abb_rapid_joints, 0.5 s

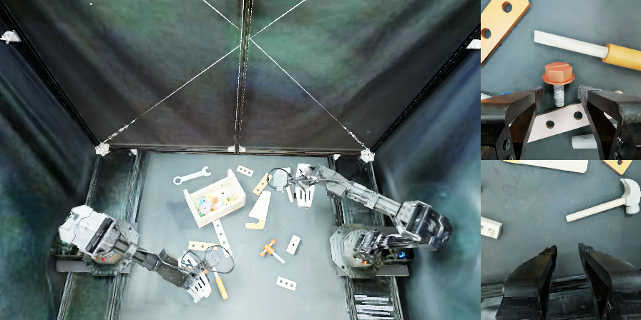R joints -36 -14 28 0 67 -31, 179 -224 167, 9 11 -99, 99 -8 8, 22. L joints -23 10 33 21 40 -76, -93 126 22, 16 -21 -96, -79 -61 0, 35. Camera -225 26 1227, 45 -3 -89, 1 -100 4
T_ROB_R: MoveAbsJ [-35.7,-14.0,28.0,0.2,66.8,-31.0], vmax, fine, tool0;
T_ROB_R: g_MoveTo 22.0;
T_ROB_L: MoveAbsJ [-22.7,9.7,33.2,20.6,40.5,-75.7], vmax, fine, tool0;
T_ROB_L: g_MoveTo 34.9;

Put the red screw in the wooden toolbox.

T_ROB_R: g_MoveTo 22.1;
T_ROB_L: MoveAbsJ [-22.7,12.3,34.1,22.1,37.7,-77.7], vmax, fine, tool0;
T_ROB_L: g_MoveTo 34.4;
